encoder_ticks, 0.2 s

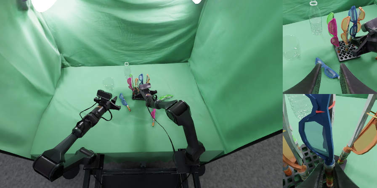R joints 36 123 -68 52 -25 -37, 468 -33 60, 82 20 -54, 23 -97 -1, 9. L joints -26 64 -36 39 4 -42, 308 156 226, 81 -35 -47, -40 -92 0, 28. Camera -170 -18 1026, 53 0 -85, -2 -100 -2
2463,3450,1276,2645,1762,1628,9,1750,2776,1635,2491,2097,1571,28

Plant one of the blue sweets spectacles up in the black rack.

2463,3484,1259,2645,1761,1626,0,1750,2776,1635,2491,2097,1571,28
